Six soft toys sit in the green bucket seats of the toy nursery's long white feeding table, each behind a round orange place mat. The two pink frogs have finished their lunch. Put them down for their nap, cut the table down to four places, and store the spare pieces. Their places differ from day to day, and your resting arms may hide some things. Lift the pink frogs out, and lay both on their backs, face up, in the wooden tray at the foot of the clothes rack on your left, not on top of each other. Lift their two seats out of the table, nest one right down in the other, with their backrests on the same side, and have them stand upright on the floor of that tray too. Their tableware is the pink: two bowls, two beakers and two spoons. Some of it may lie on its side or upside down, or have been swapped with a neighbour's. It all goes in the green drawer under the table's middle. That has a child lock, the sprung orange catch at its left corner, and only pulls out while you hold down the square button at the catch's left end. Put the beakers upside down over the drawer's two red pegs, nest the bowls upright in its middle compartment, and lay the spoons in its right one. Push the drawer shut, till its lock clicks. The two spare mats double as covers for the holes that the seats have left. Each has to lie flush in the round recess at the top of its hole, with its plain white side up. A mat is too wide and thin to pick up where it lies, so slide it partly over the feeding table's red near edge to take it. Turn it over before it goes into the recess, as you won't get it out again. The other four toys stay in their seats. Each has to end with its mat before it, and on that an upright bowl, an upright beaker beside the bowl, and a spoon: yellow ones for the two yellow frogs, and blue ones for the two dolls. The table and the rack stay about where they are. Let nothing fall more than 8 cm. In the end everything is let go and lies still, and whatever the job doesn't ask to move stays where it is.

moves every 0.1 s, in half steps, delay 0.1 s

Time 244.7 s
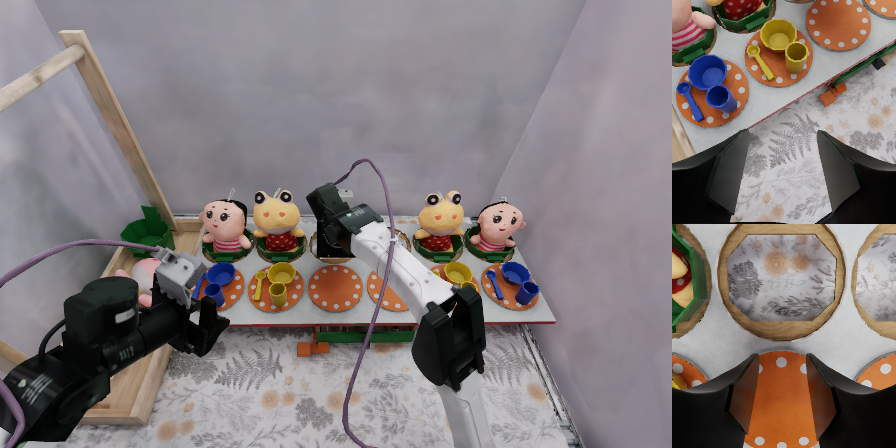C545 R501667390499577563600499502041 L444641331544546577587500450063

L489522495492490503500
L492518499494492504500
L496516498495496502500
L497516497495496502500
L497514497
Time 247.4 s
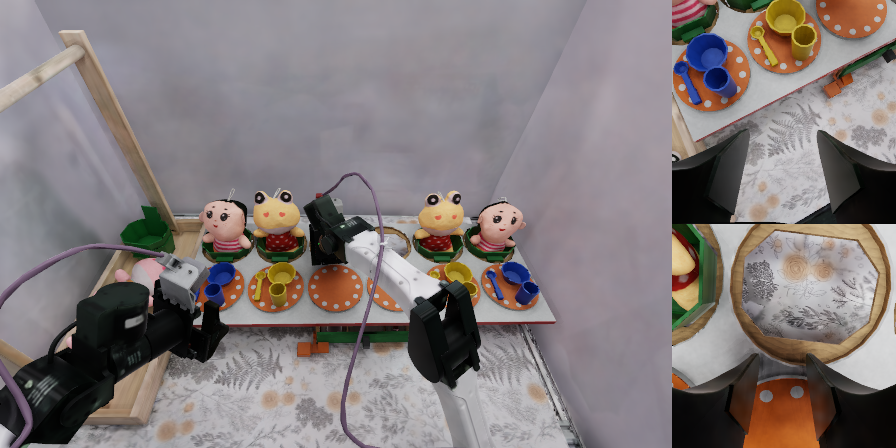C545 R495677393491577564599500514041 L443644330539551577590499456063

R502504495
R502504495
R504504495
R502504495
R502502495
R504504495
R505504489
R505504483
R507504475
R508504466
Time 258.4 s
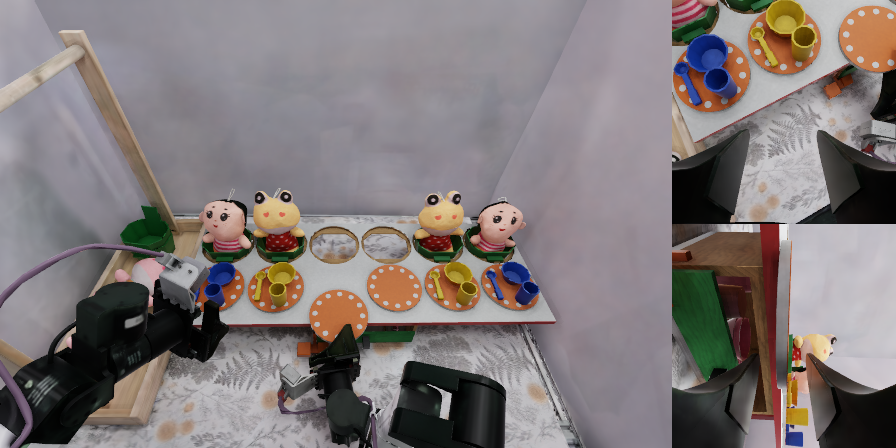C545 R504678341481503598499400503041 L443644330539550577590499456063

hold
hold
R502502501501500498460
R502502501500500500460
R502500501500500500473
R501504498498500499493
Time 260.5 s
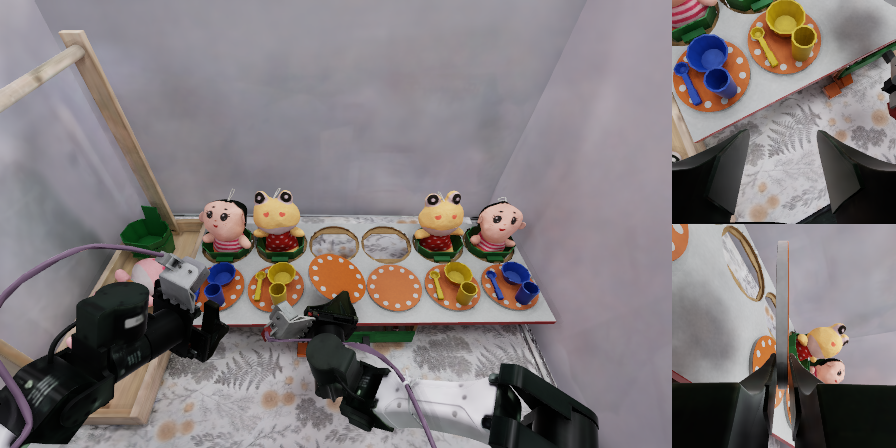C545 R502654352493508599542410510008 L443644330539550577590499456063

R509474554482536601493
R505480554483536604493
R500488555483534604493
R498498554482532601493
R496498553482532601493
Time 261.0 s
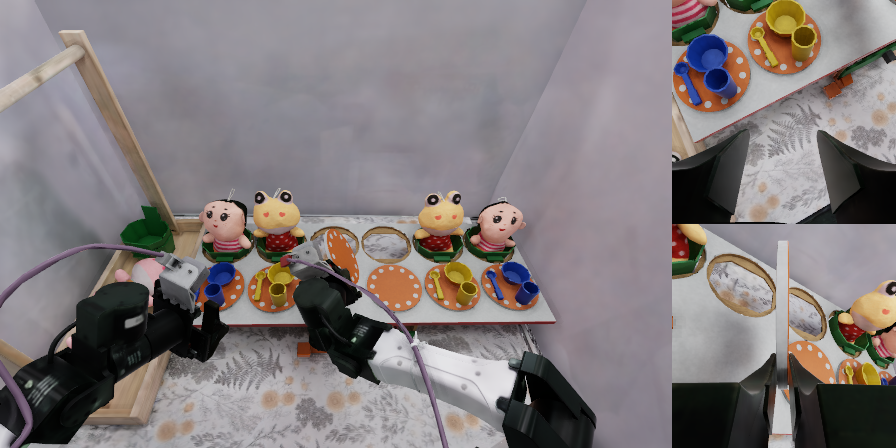C545 R503649364507519598585448504008 L443644330539550577590499456063

R495494552482532601493
R492492553483534604493
R491494551484534602493
R491494551484532600493
R489496550485532598493
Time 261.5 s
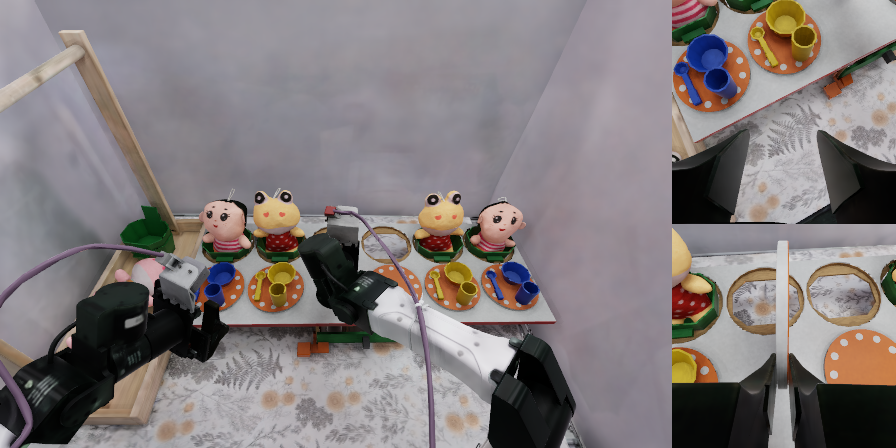C545 R504649375511536593599501488008 L443644330539550577590499456063

R486492551486530597493
R483488554488532597493
R482484556487532599493
R481482559488532602493
R482478562487534604493
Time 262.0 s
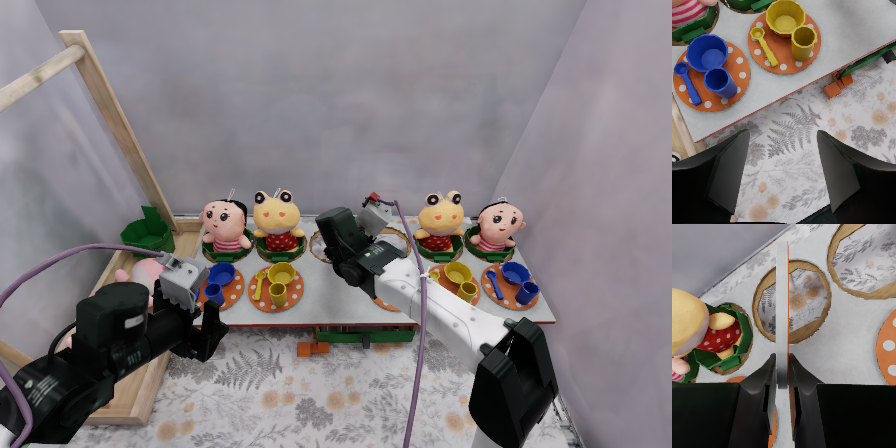C545 R503652384506552585581547466008 L443644330539550577590499456063

R480476561490534603493
R478474560492532599493
R477470553494528589493
R478464551498524580493
R479470548502520566493
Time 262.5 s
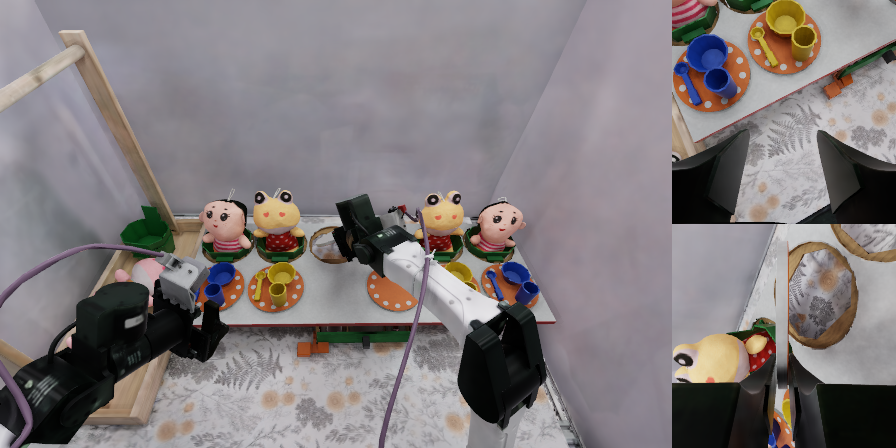C545 R503657393494563578539573444008 L443644330539550577590499456063

R480478546507516553493
R482488540512510538493
R486500533515506526493
R491500525512504516493
R495492522512504512493
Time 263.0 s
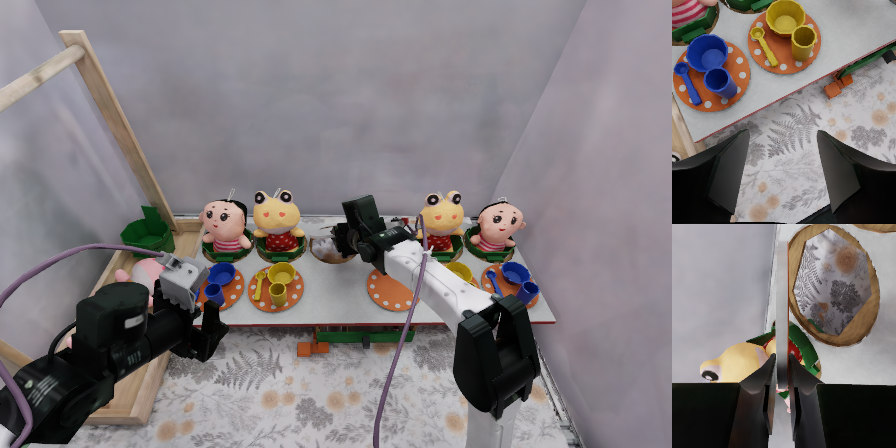C545 R501660397485563576517577439008 L443644330539550577590499456063

R497478523513504510493
R499472522514502508493
R500472520515502506493
R501474518513502506493
R500476515513502506493
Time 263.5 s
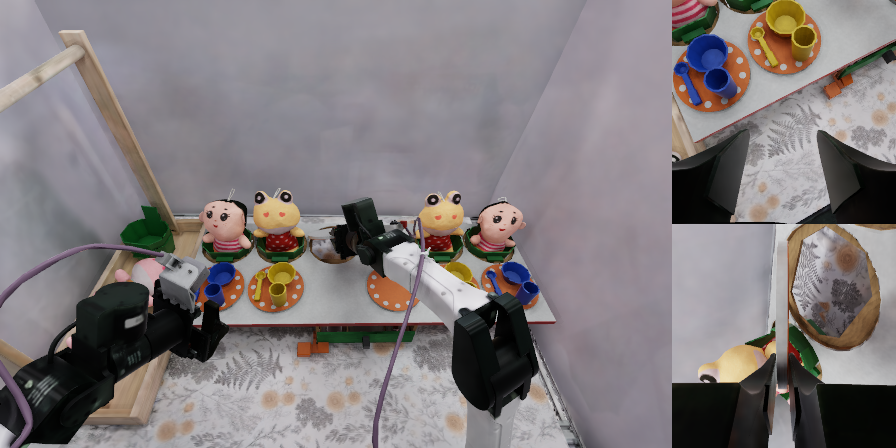C545 R500660398484562577514578440008 L443644330539550577590499456063

R501482512509502504493
R501488507505502502493
R501488503
R502492501
R503494499
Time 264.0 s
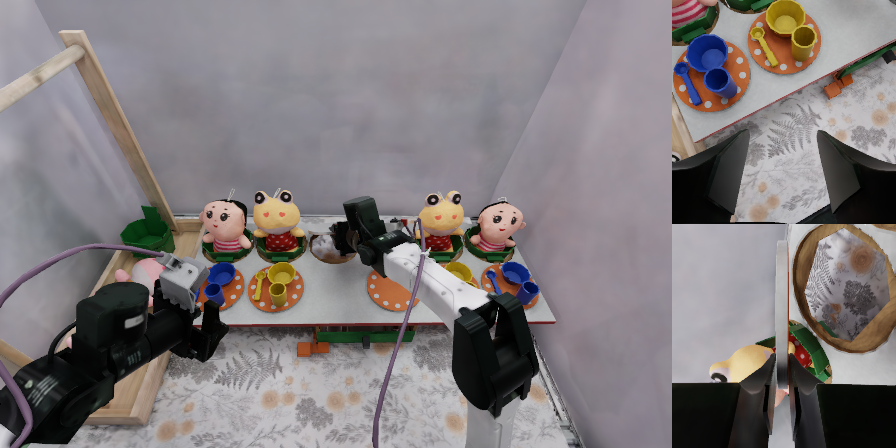C545 R500659400483559579512581443008 L443644330539550577590499456063

R503494499
R503494499
R503494499
R503494499
R503494499
R501494498
R501496498
R501496498
R499494497
R499496497
R501508498
R500518500
R502530501
R501538503
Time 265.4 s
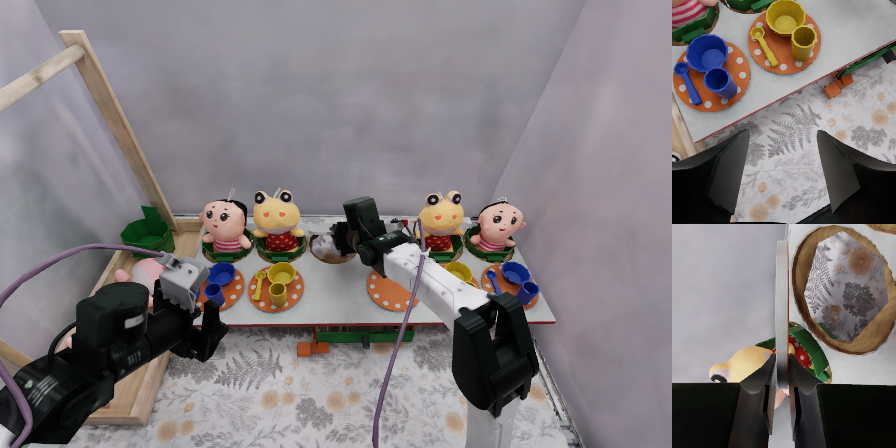C545 R500660400484559579512581442008 L443644330539550577590499456063

R499536506
R497528512
R497520512
R498520510
R499526508
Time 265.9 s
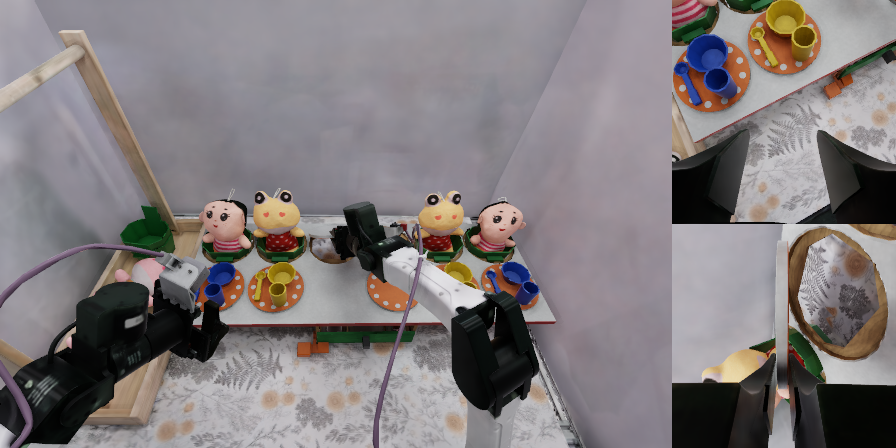C545 R500662400484558580511581443008 L443644330539550577590499456063

R501528507
R502528505
R500528504
R498526504
R497520503
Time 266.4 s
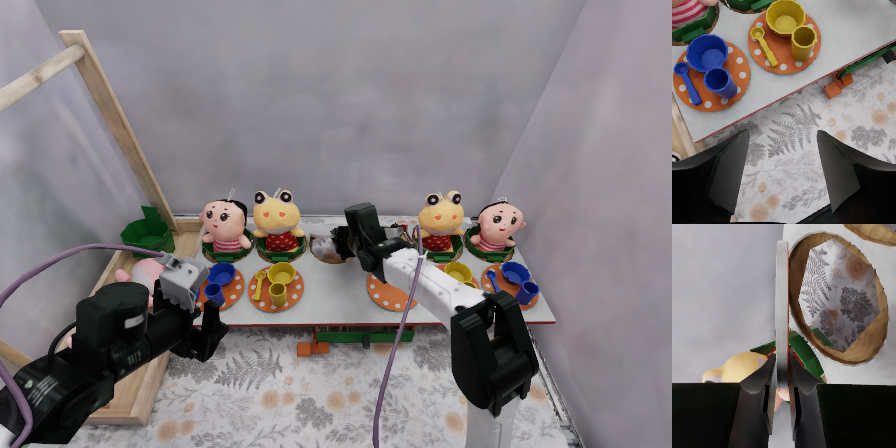C545 R501663401484557580511582444008 L443644330539550577590499456063

R496512498
R498502499
hold
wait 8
R498510499500498500540
R497520501500498500540
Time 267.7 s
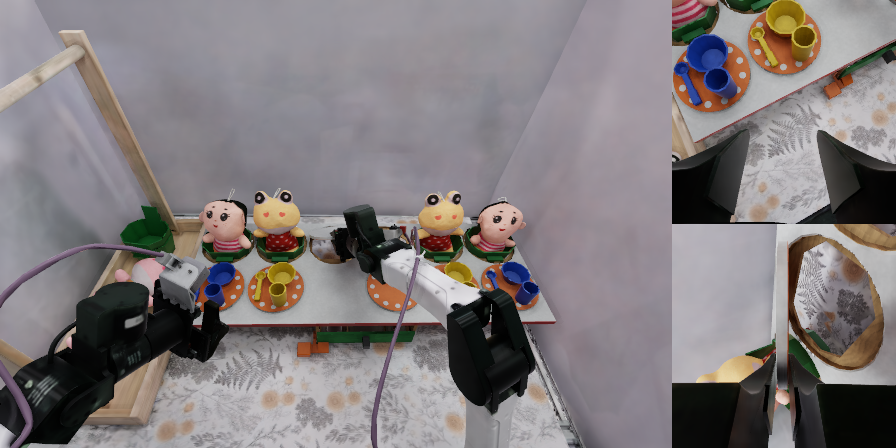C545 R500665401484558580511582443010 L443644330539550577590499456063

R498528504500498500540
R499534506500500500516
R501528503502500501512
R503522497504500500506
R505510483
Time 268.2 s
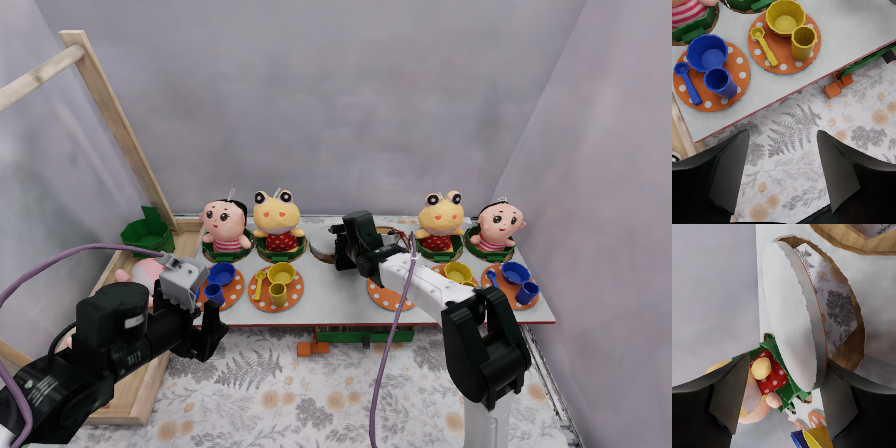C545 R500671401483560579512580442060 L443644330539550577590499456063

R508496473
R508480462506502501500
R510474452
R514466443
R514460434
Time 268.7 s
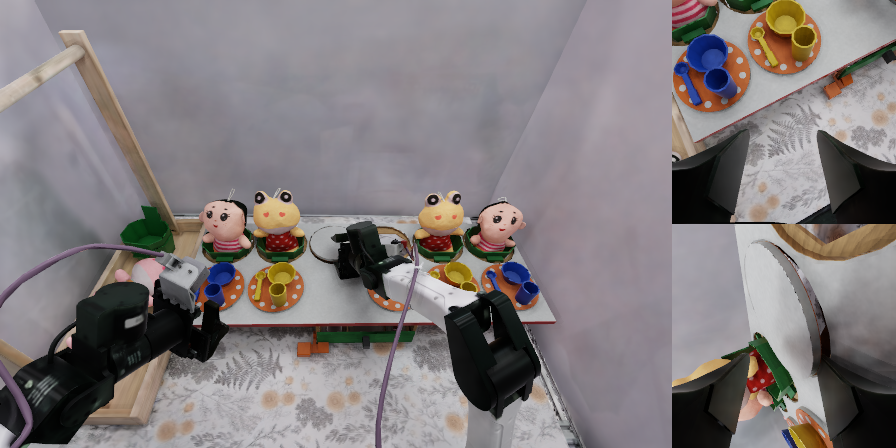C545 R502673396483559579511581442060 L443644330539550577590499456063

R513448431502500496500
R516438435501498494500
R525444458500490485500
R534462473499482473500
R547488488493468456500
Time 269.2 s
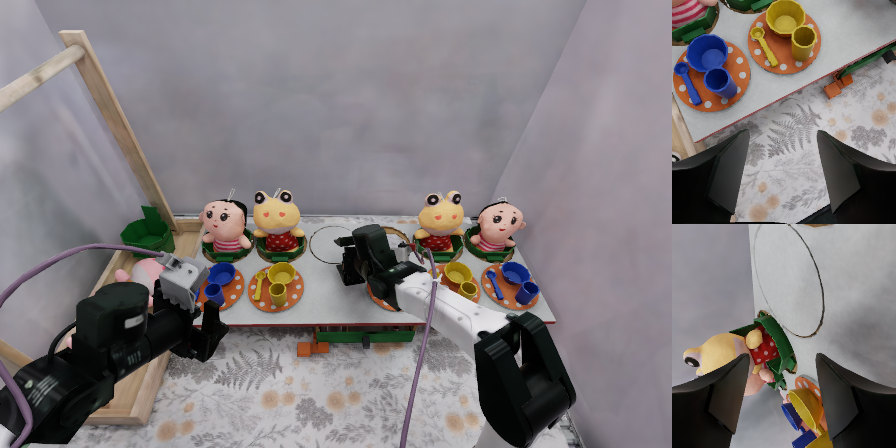C545 R504666387482558579514581443060 L443644330539550577590499456063

R555494498492456444500
R563486506493444436500
R564496504492436429500
R561516496486430422500
R563526491481428419500
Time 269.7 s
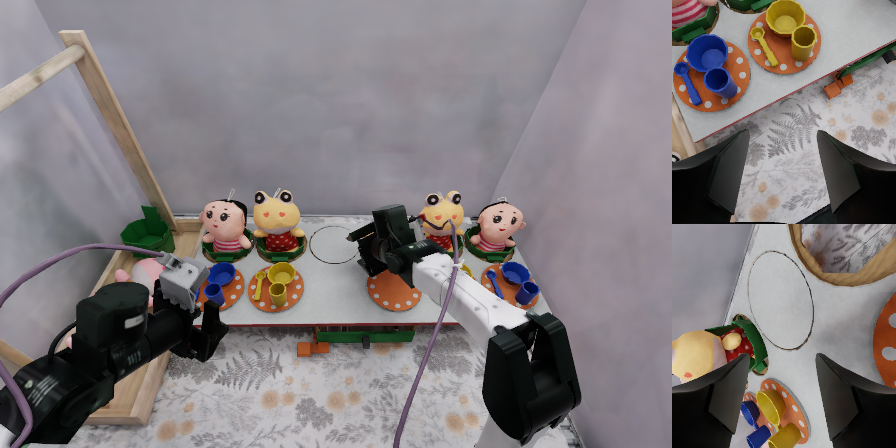C545 R515663389482566573550570449060 L443644330539550577590499456063

R566524490481428419500
R570518489481428419500
R572516486482430422500
R572514486484432423500
R566514485484438432500
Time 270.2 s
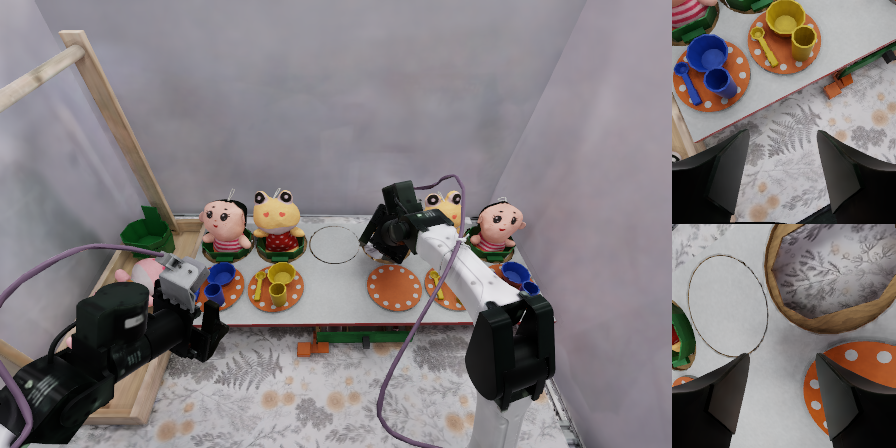C545 R526666392488578561589536472060 L443644330539550577590499456063

R562510488486446437500
R554504491489458449500
R547500492492466457500
R536496492494478469500
R527492494496488479500
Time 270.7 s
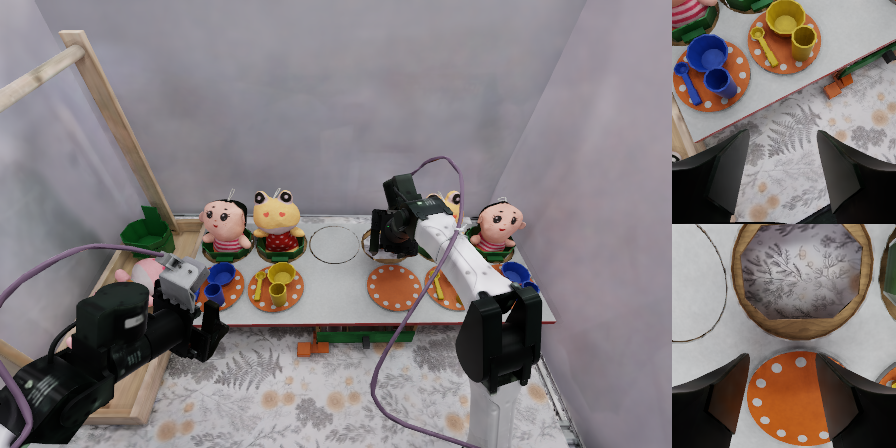C545 R533668391495584553600507498060 L443644330539550577590499456063

R519492495499494487500
R516492498500498489500
R513490499501500492500
R513490499501500492500
R512490499
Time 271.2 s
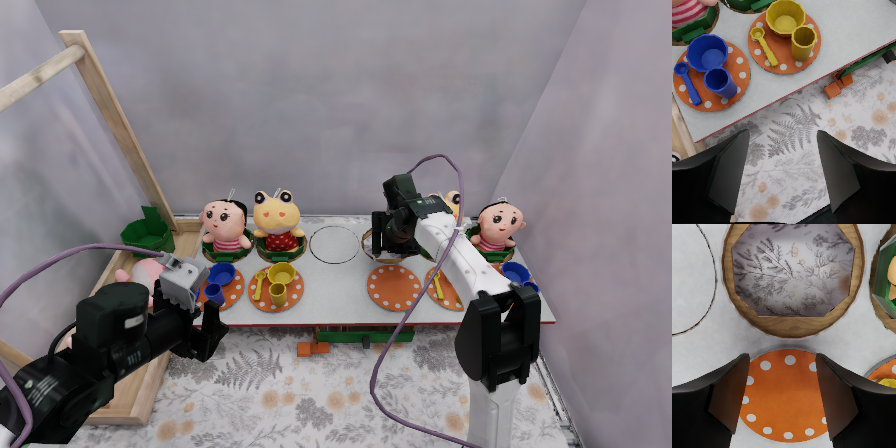C545 R535669390497585552600502503060 L443644330539550577590499456063

R506490501
R504492502
R502492501
R500496500
hold
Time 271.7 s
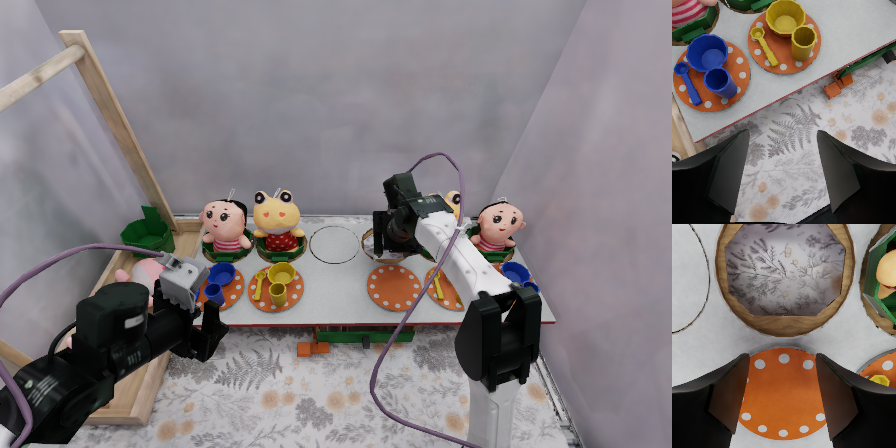C545 R536668390499585552600499503060 L443644330539550577590499456063

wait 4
R499518508499502502481
R501538518499502502481
R501550518499502502485
R499562517
R498570510
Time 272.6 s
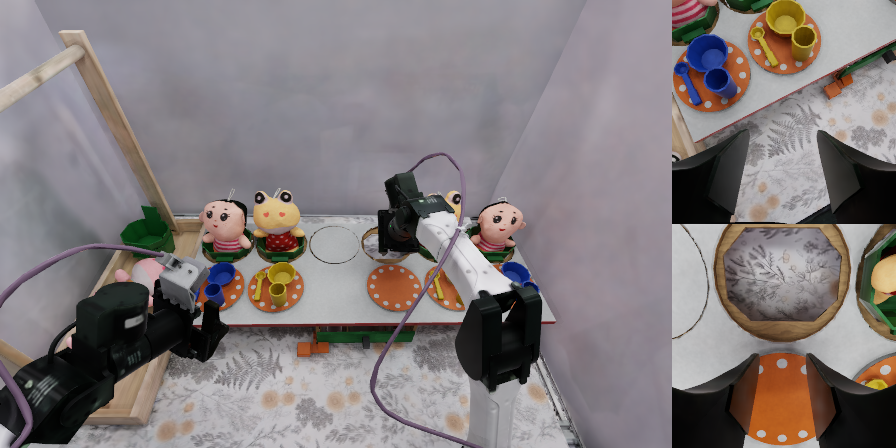C545 R537668392499584554600499502041 L443644330539550577590499456063

R494566508
R495552507
R495540507
R494532504
R495530502
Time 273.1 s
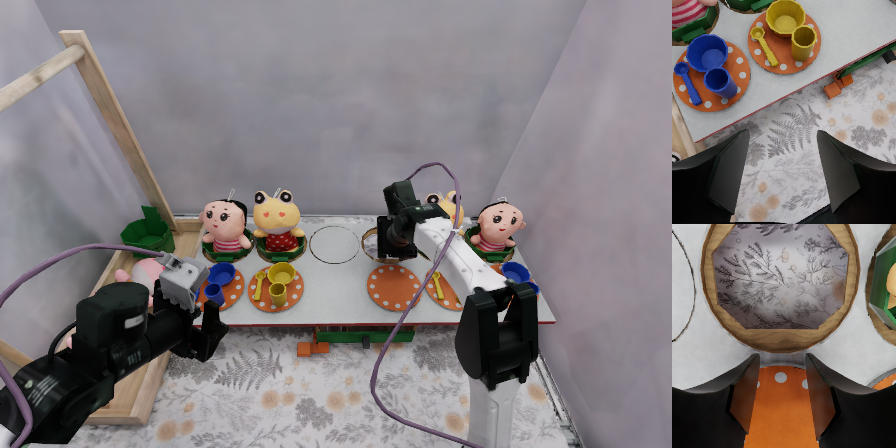C545 R537674393500584554600499502041 L443644330539550577590499456063

R496532500
R496532500
R496530498
R496522498
R496510498
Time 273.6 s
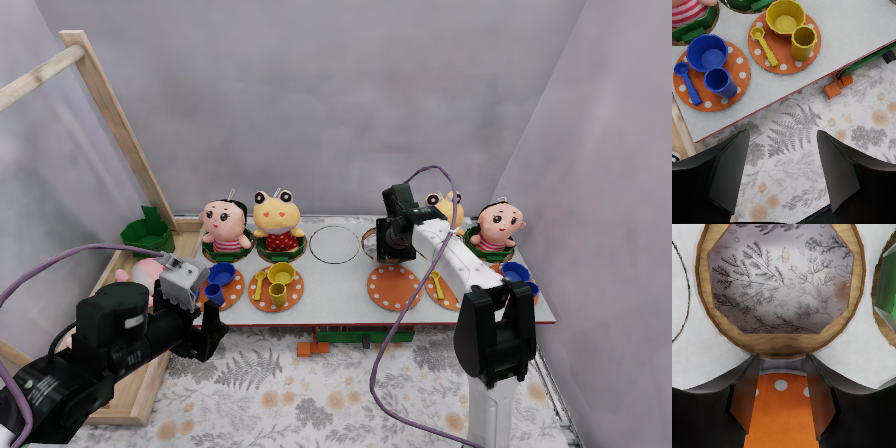C545 R537677393500585553600499502041 L443644330539550577590499456063

R496504498
R497504497
R497506497
R497504497
R497504497
R499504497
R499504497
R499504497
R499504497
R499504497
R500504491
R498504484
R500504474
R502504466
